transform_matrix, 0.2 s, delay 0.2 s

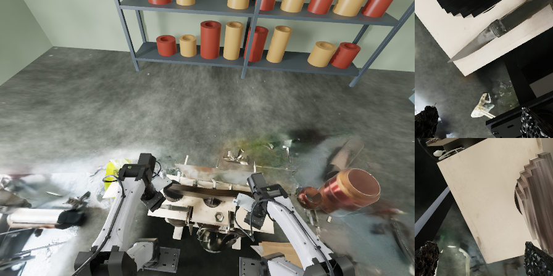R 183 -170 93, -2 -1 -100, 92 -39 -1, 68. L 180 253 151, -1 0 -100, -56 -83 0, 67. Camera -41 27 889, 62 4 -79, 10 -99 3
right matrix: 0.386 0.922 -0.015 0.183 0.922 -0.386 -0.013 -0.170 -0.018 -0.009 -1.000 0.093; gripper: 0.068
left matrix: 0.830 -0.558 -0.010 0.180 -0.558 -0.830 0.002 0.253 -0.010 0.004 -1.000 0.151; gripper: 0.067

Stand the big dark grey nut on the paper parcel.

right matrix: -0.011 1.000 -0.008 0.188 1.000 0.011 -0.005 -0.048 -0.005 -0.008 -1.000 0.084
left matrix: 0.830 -0.558 -0.010 0.180 -0.558 -0.830 0.002 0.253 -0.009 0.004 -1.000 0.151; gripper: 0.068
